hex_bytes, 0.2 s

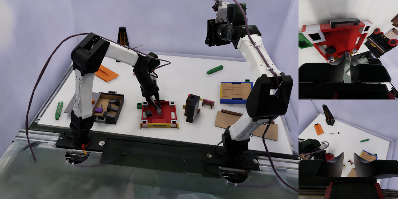R 257 517 1020, -28 37 88, 95 -1 31, 34. L 40 806 940, 43 90 -7, 90 -42 11, 13. Camera 863, 0 63 77, 100 0 0

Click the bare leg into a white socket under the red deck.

7FE7F77FC8008008009E38418677F970E85396BFFF
